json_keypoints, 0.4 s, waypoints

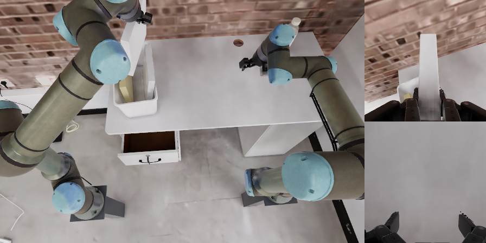R 518 -369 114, 34 1 -94, 0 100 1, 88. L 510 131 425, 65 2 -76, -24 -94 -23, 29. Camera -146 10 914, 45 -3 -89, -7 -100 -1
{"right": {"points": [476.8, -370.2, 226.9, 518.1, -423.3, 113.9, 517.8, -315.7, 114.5]}, "left": {"points": [432.1, 128.4, 516.8, 503.8, 107.8, 419.6, 515.8, 154.4, 431.2]}}

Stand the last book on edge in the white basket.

{"right": {"points": [476.8, -370.2, 227.1, 518.2, -423.3, 114.1, 517.8, -315.7, 114.7]}, "left": {"points": [450.7, 180.8, 536.0, 515.3, 180.9, 434.4, 513.6, 201.2, 435.4]}}
